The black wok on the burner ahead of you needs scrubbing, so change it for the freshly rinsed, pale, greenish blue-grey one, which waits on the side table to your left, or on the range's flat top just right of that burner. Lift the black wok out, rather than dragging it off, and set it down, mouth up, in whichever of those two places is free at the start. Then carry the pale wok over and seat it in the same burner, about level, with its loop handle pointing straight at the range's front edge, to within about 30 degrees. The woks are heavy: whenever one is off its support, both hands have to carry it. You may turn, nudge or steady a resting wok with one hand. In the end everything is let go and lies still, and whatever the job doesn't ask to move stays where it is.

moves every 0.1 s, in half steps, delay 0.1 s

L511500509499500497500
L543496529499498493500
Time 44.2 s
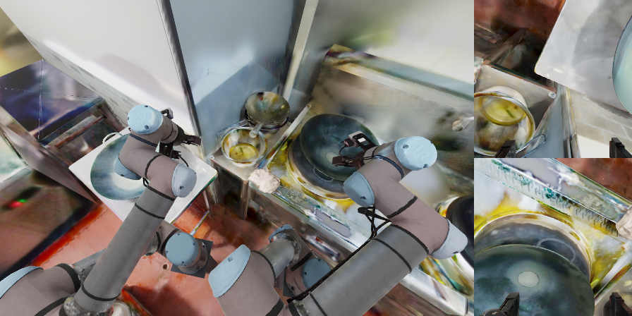C556 R603662345508589545402500518088 L446661374510588547402501519088

L592494561498496483500
L656494597497494473500
L725500626494494462500
L693502606493494468500
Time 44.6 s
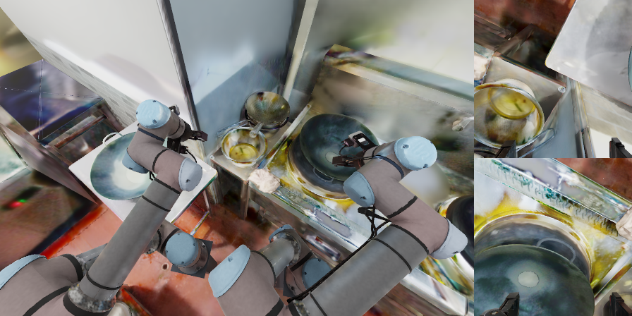C556 R603662345508589545402500518088 L455661380514587547402507518088

L742512616489494462500
L686512582491496472500
L744526592488494464500
L692522567491496472500
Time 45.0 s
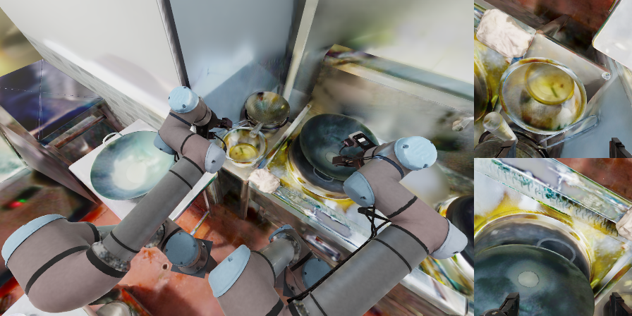C556 R603662345508589545402500518088 L484662395527586543404523514088

L760542573484494463500
L704534553486496472500
L769558552480496466500
L710548535483496472500
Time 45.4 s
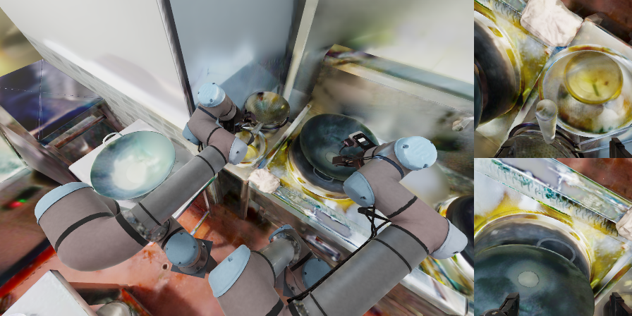C556 R603662345508589545402500518088 L508666402536584540407535511088

L771572528477496467500
L709558516482498474500
L761582505475498470500
L698566499480498478500
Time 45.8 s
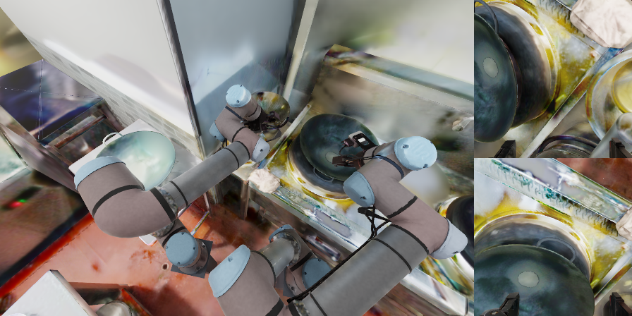C556 R603662345508589545402500518088 L537673406546582534412547506088

L739588483475498475500
L757606468472498473500
L708588468476498477500
L707596458475500479500
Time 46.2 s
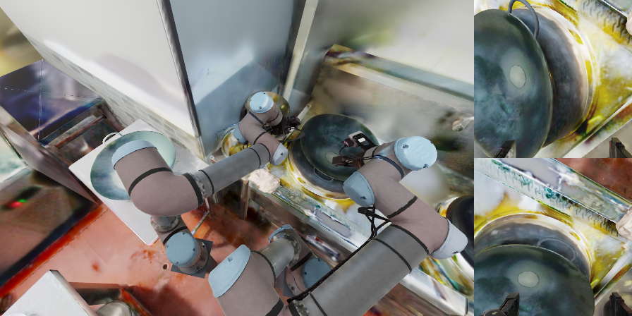C556 R603662345508589545402500518088 L564684405554580526417556500088

L680588454476500482500
L647574459481500485500
L603552468487500490500
L562532480492500493500
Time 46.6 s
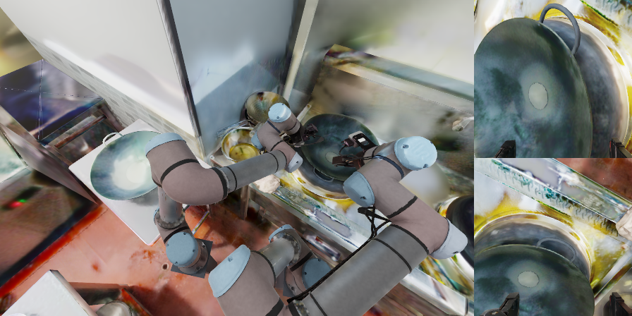C556 R603662345508589545402500518088 L588695400561577518423563494088

L534518489
L517508494
L509504496
L505502498
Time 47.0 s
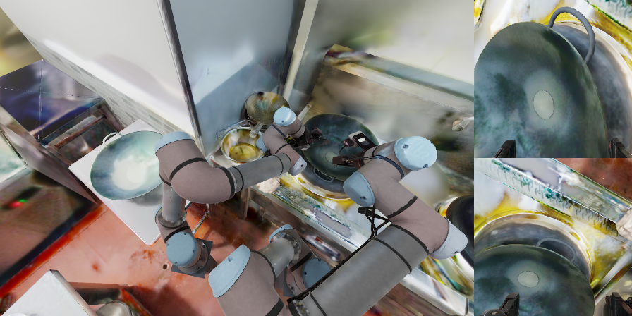C556 R603662345508589545402500518088 L592697398562576517423564493088

hold
hold
hold
R503498504
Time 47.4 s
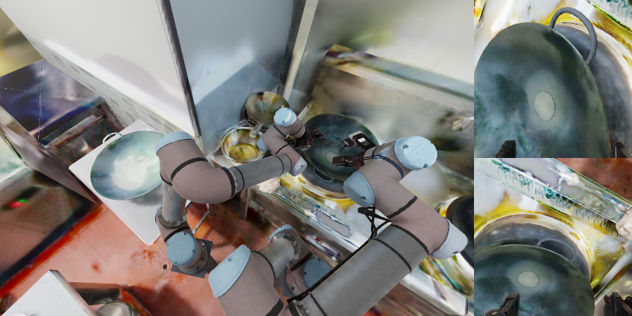C556 R603662345508589545402500518088 L593697398562576517424564493088

R513494514500498504500
R530486533500494509500
R549478555501490514500
R575472579503488520500
R599472602504486525500
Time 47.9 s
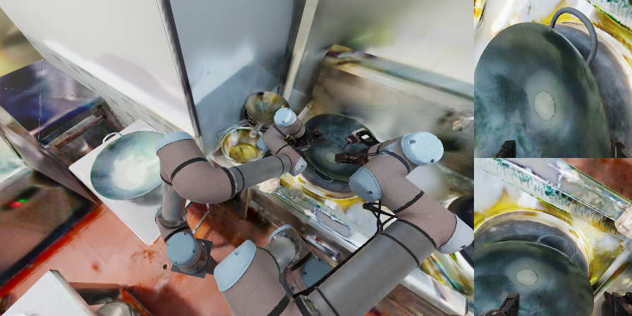C556 R606661348505589545401497516088 L593697398562576517424564493088

R626476623506484531500
R653486641506482533500
R676502656509480537500
R698522666511480541500
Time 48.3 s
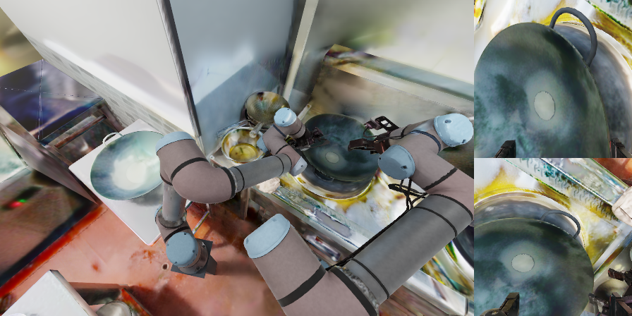C556 R620658362491588547402485509088 L593697398562576517424564493088

R657524629509486533500
R669544632513486535500
R683566632514488536500
R703592641518490538500
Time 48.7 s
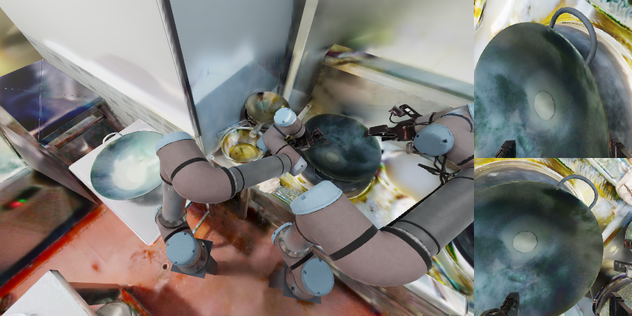C556 R641660380474583549405470501088 L593697398562576517424564493088

R665580611515492531500
R672602610517494530500
R674622607517494530500
R683646607518496533500
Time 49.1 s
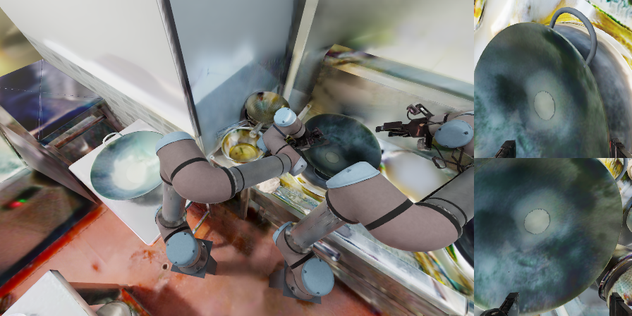C556 R663670395461575553410457495088 L592697398562576517424564493088

R645620581515498527500
R641632575516500525500
R632638567516500525500
R628644563517502523500
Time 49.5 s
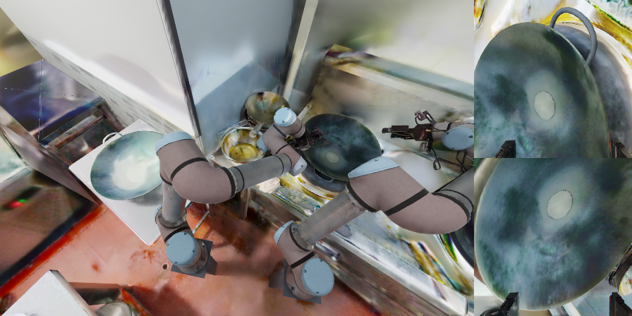C556 R682686406452566557416447490088 L592697398562576517424564493088

R616642554515502522500
R597624543513502519500
R572596531510502515500
R547564519507502508500
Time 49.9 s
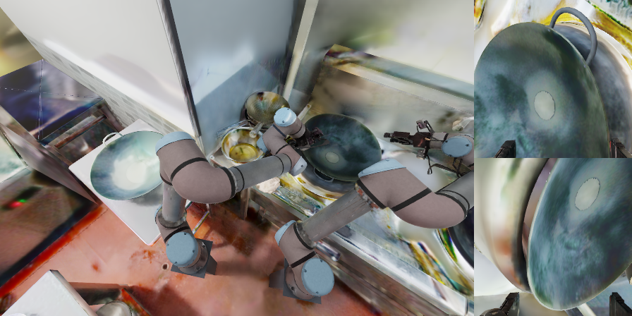C556 R696702413446558562421440487088 L592697398562576517424564493088

R526538510504502505500
R513520505
R508510502
R504504500
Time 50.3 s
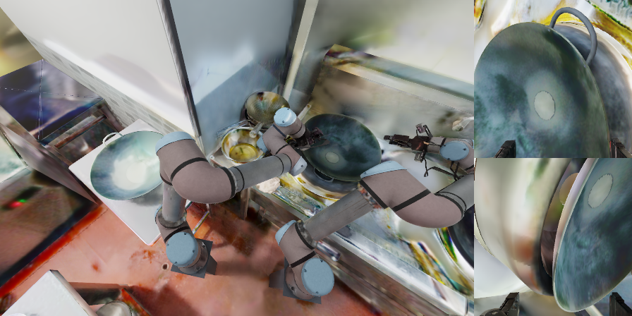C556 R700708414445555563422438487088 L592697398562576517424564493088

R504504500
hold
hold
hold
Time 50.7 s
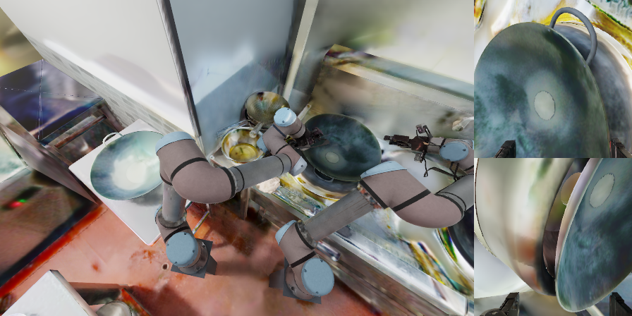C556 R700709415445555563423438487088 L592697398562576517424564493088

hold
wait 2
R495500502500500500460 L495508504500500500460
R492500502500500500460 L490518510500500500460
R489500503500500500460 L486524513500500500460
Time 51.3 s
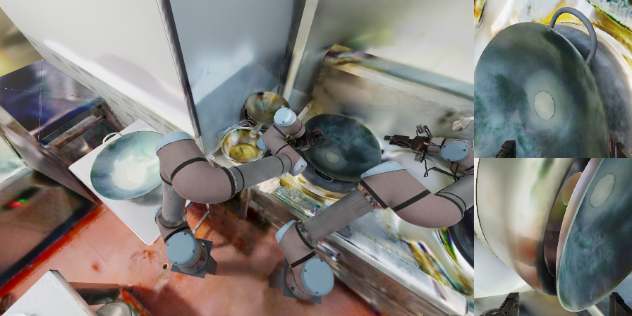C556 R700709415446555564422438487088 L592697398562576517424564493087

R486500504 L483532518
R485498506500498500463 L480538519500500500467
R485498506500498500478 L479542520500500500484
R484500505500500500491 L479542520500500500490
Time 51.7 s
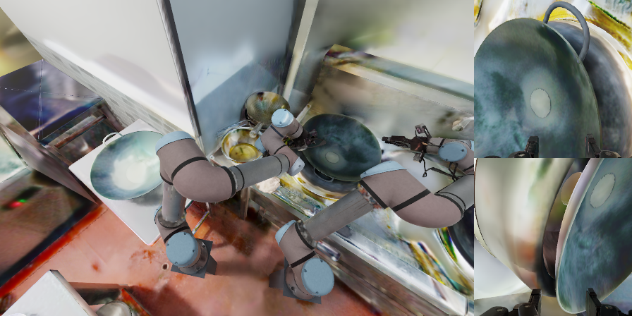C556 R699709415445555563423438487047 L590701400563576517424564493048

R484500505500500500491 L479544520500500500491
R483500506 L479544520
R483498506 L479544520
R483498506 L478544522
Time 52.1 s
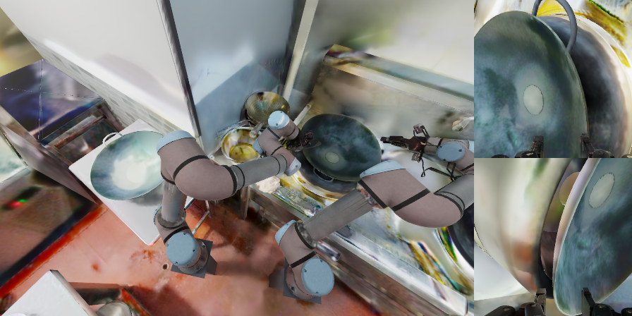C556 R698710415445555563423438487038 L588705403563576517424564493038

R480508507 L490544517
R476516510 L501544514
R474524510 L513544510
R475524511 L517538507
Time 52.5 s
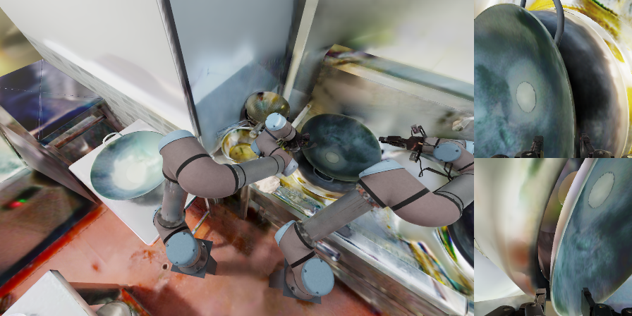C556 R696711416445555563423438487038 L586710405563576517424564493038

R475524511 L519536506
R476524510 L520532505
R476524510 L521530503
R477522508 L521528503
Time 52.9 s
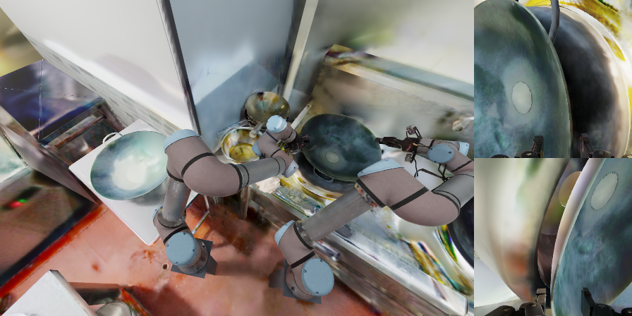C556 R693714417445555563423438487038 L588714405563576517424564493038

R479520509 L519526504
R480518507 L519524504
R482516508 L517522503
R483514506 L517520503
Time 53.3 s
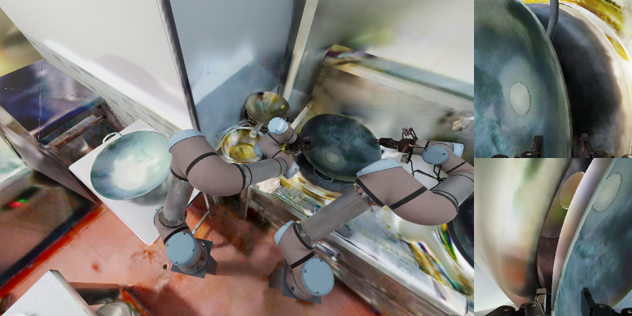C556 R691717418445555563423438487038 L590717406563576517424564493038

R484514507 L515518502
R485512506 L512516502
R488510505 L512516502
R488508505 L511514501
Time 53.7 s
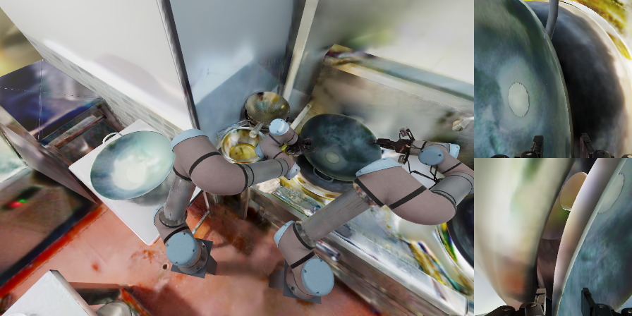C556 R690719419445555563423438487038 L592720406563576517424564493038

R489506503 L511512501
R489506503 L511512501
R491504504 L508510502
R491504504 L508510502
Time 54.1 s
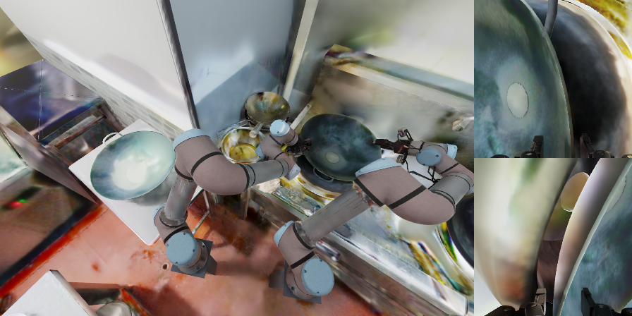C556 R689721419445555563423438487038 L593721406563576517424564493038

R491504504 L508508502
R491504504 L508508502
R492504502 L506508501
R492502502 L506508501
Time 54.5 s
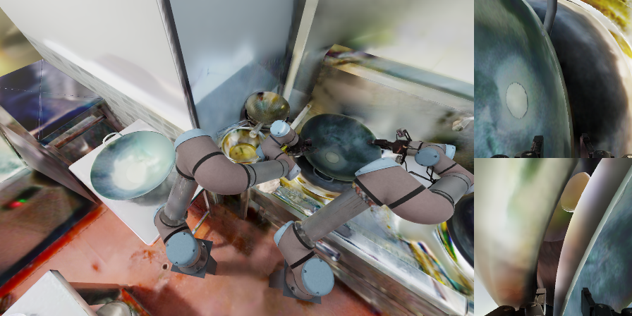C556 R688722420445555563423438487038 L594722406563576517424564493038

R492502502 L506508501
R492502502 L506508501
R492502502 L509508500
R492502502 L509508500
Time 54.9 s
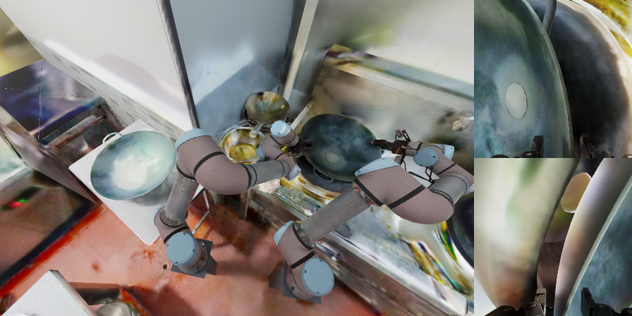C556 R688722420445555563423438487038 L594723406563576517424564493038

R492502502 L509508500
R494502503502500501462 L506506501500500500462
R494500503502500501462 L504504500500500500462
R495498502502500501462 L503504502500500500462
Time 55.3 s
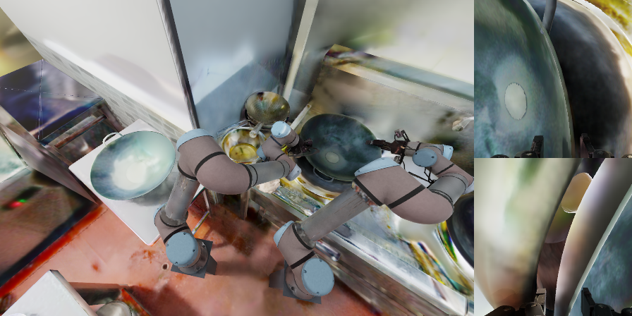C556 R687723420445555564423438487038 L595724406563576517424564493038

R495498502 L502502501
R496498500500498500474 L502502501500500500479
R500500500500500500500 L500500500500500500500
R500500500500500500505
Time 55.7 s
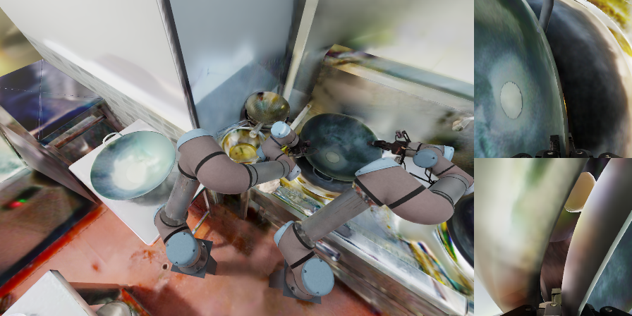C556 R688723420446554564422438487008 L594725407562577517423564492007

R510504503500500500505 L490500497
R517508507500500500505 L481500494500500500514
R518508508500500500505 L478500494
R517506507 L480500495
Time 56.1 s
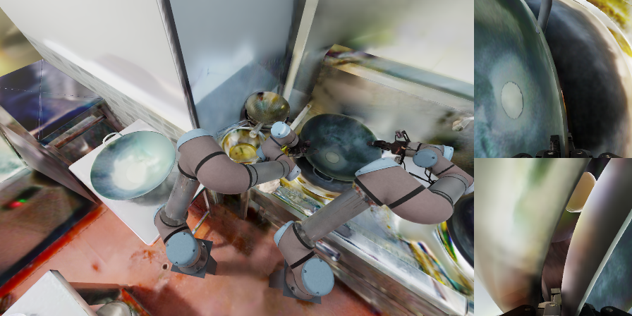C556 R689723420446554564423438487011 L594725407562576517423564492007

R510506503 L483502497
R507508499 L491498500500500500489
R507508499 L496496500500500500486
R507508499 L497498501500500500486
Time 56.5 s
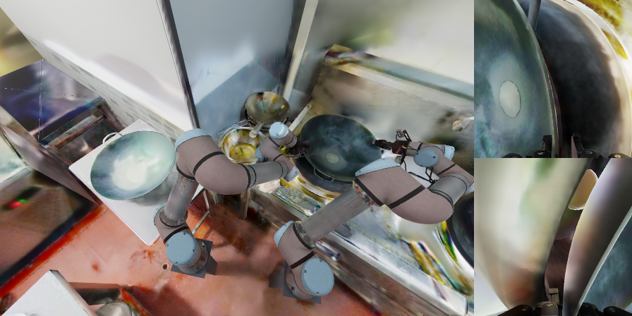C556 R690723421446554564423438487013 L592725406562577517423564492021

R505510498 L497498501500500500486
R505508498 L492510502
R505508498 L491512504
R505508498 L491512504
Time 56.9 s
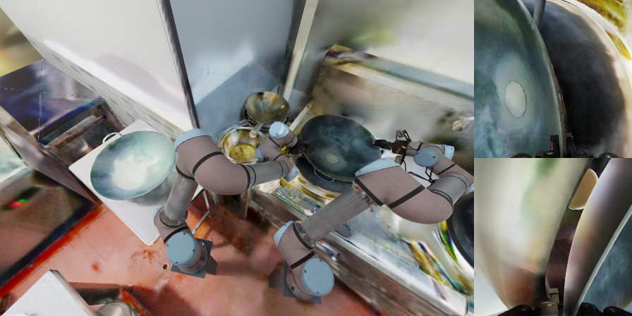C556 R690723421446554564423438486014 L593723406563576517424565493008

R506508497 L491512504
R506508497 L493512505
R505506496500500500486 L493510505498498503492
R503504495500500500486 L493510505498498503492
R500504496500500500486 L494510506498498503492
R500504496 L494510506
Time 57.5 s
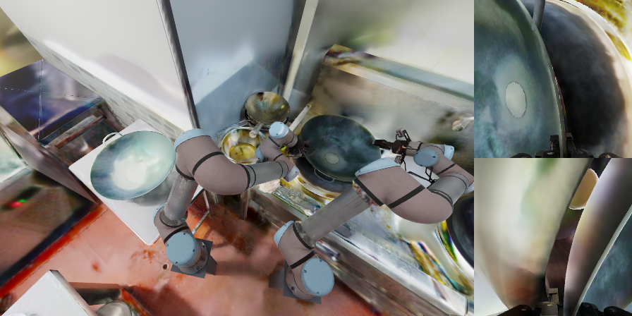C556 R689723421445554564423438486013 L593723406563576517424565493007

R500500500 L500500500500500500493
R500500500500500500504
R496498495500500500505 L508496498
R489492491500500500505 L509496496
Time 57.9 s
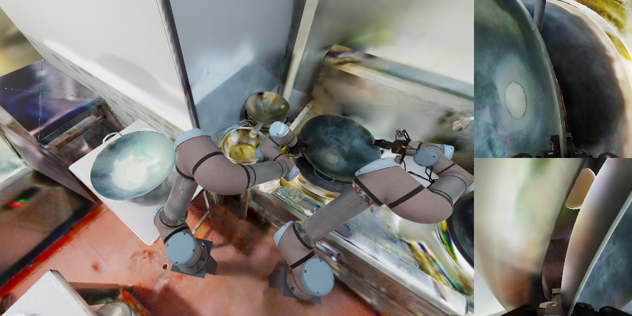C556 R689723421445554564423438486007 L593723406563576517424565493007

R486492492500500500505 L520496497
R486490492 L512502495
R489490496 L511502497
R492494498 L511500497
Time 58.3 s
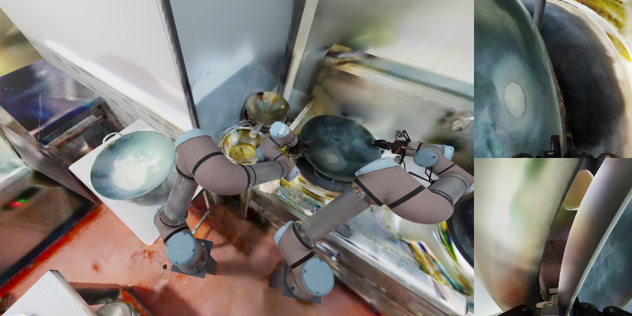C556 R688722421445554564423438486013 L593723405562576517424564493007

R491494500 L508500498
R490494501 L508498498
R490494501 L508498498
R490494501 L508498498
R493494501 L508498498
R494494499 L508498498
R495494497 L508498498
R497492498 L508498498
R497492496 L508498498
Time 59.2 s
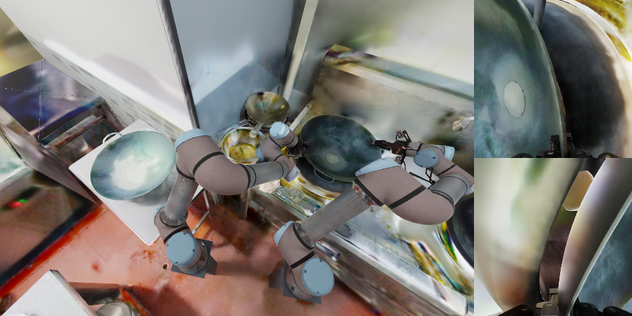C556 R688722420445554565423438487013 L593724405562576517424564493007

R499490497 L508498498
R499490497 L508498498
R500490496 L508498498
R500490496 L508498498
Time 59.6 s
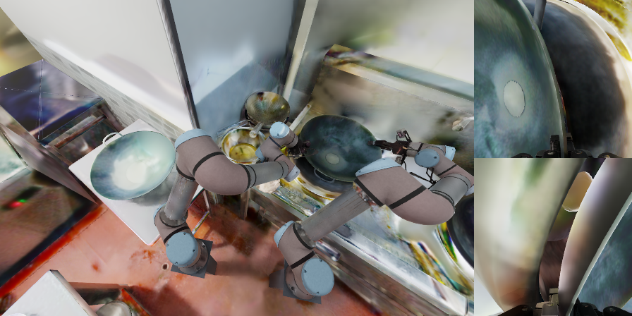C556 R688722419445554564423438487013 L593723405563576517424564493007

R498490495 L508500498
R498490495500500500487 L508500498
R496490495501500498487 L507500499
R495490497501500498487 L507500499
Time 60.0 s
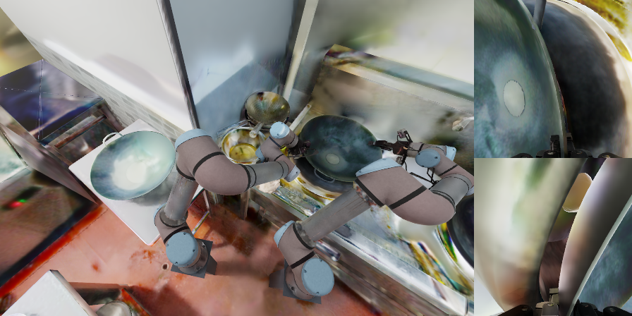C556 R689722419445553564423437487013 L593723405563576517424564493007

R494492499 L507500499
R490494501500498500492 L507498499
R490494501500498500492 L507498499
R490494501499498502492 L507498499
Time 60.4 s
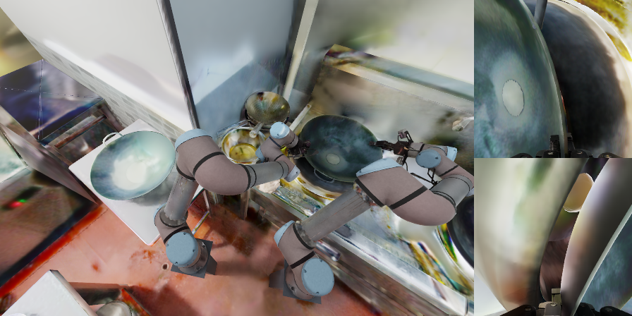C556 R689721418446554565423438487008 L593724405563576517424564493007

R490494501 L507498499
R492494502 L507498499
R492496502 L508498498
R492498502 L508498498
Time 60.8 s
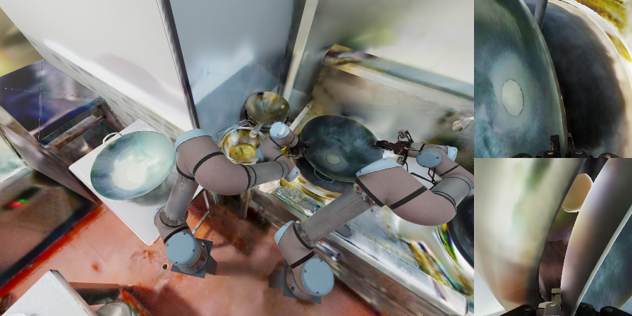C556 R689721418445554564423438486009 L593724405563576517424564493007

R492498502 L508498498
R492498502 L508498498
R492498502 L508498498
R492498502 L508498498
R492498502 L508498498
R492500502 L508498498
R492500502 L508498498
R492500502 L508498498
R495494502 L505492498
R499490502 L504488497
R501478498 L505474496
R503466495500502500491 L507462492498502499493
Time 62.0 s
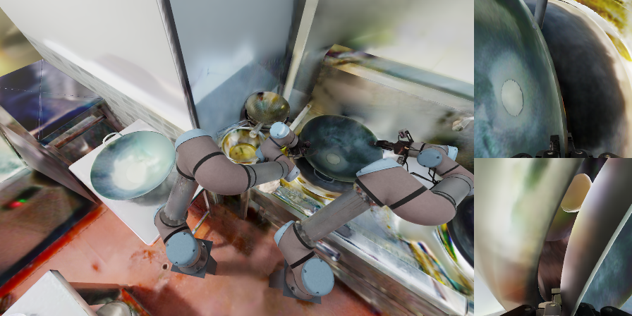C556 R689721418445554564423438486009 L593724405563576517424564493007

R509448484498502499491 L511444488
R515432474498504499491 L518428485497504501493
R524410458498506499492 L527412476497506501493
R530400446498508499492 L533400470497508501493
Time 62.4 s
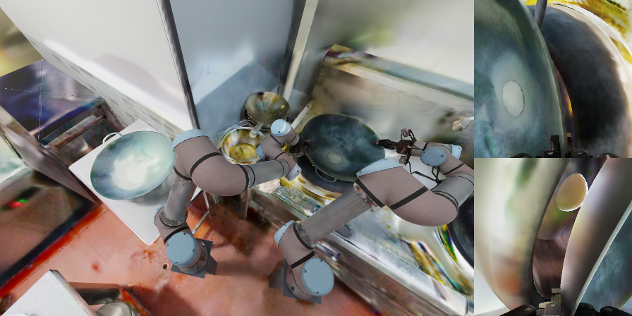C556 R690715416445554564423437488008 L594717404563577515423564493007

R536392431497510501492 L539392463496510500493
R542386421496512500492 L545386457496512500493
R548384410496512500492 L551382451496514500493
R551382400496514500492 L554382448496514500493
